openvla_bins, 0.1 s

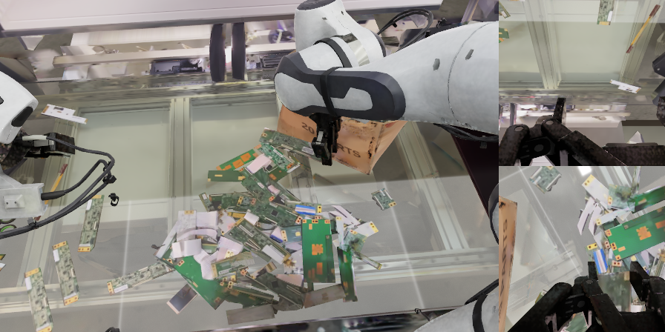R 177 -26 890, 20 71 67, -39 68 -61, 38. L -354 -20 684, -5 9 99, -99 9 -5, 88. Camera 950, 0 -55 -84

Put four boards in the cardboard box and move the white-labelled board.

136 107 133 126 128 131 0 128 128 128 128 128 128 255
